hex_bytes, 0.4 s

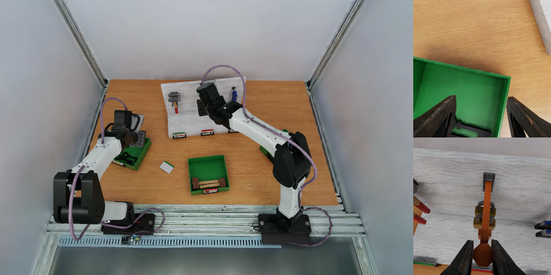R 6 732 601, -17 61 77, 98 0 22, 18. L -294 843 493, -1 85 53, 99 9 -13, 50. Camera 951, 1 86 50, 100 -1 0

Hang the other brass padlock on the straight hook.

7FA7FF8067FF7FD7FECD97955A084A76B5CA88E75F
